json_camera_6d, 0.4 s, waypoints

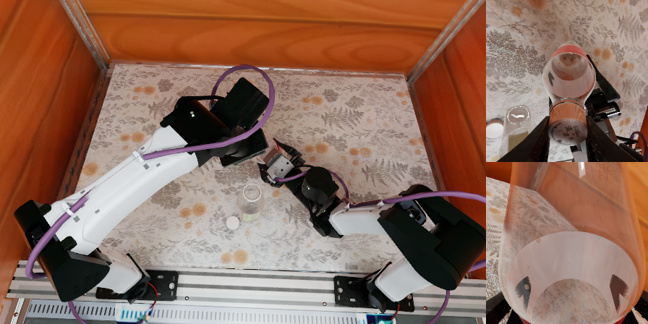R 67 -29 736, -59 -68 44, 66 -72 -21, 68. L 23 -33 621, 35 6 94, 87 -38 -30, 28. Camera 779, 2 -43 -90
{"right": {"position": [0.067, -0.029, 0.736], "rotation": [-0.458, -0.161, -0.874, 0.662, -0.719, -0.214], "gripper": 0.068}, "left": {"position": [0.023, -0.033, 0.621], "rotation": [-0.340, -0.922, 0.186, 0.873, -0.383, -0.301], "gripper": 0.028}}

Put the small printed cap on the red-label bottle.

{"right": {"position": [0.066, -0.028, 0.737], "rotation": [-0.459, -0.162, -0.874, 0.655, -0.726, -0.209], "gripper": 0.057}, "left": {"position": [0.023, -0.031, 0.625], "rotation": [0.352, -0.933, -0.069, 0.873, 0.354, -0.335], "gripper": 0.017}}
